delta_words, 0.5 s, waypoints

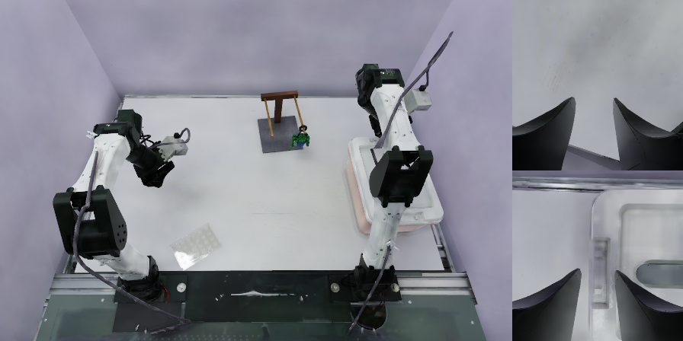R 402 752 595, 71 70 7, 6 4 -100, 39. L -301 826 474, 32 93 17, 49 -1 -87, 45. Camera 948, 0 86 52, 100 0 0

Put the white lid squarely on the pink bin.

R left 57 up 29 near 24 tipaway 2 ccw 11 tipright 10 open 1 L right 0 tipaway 0 open 1
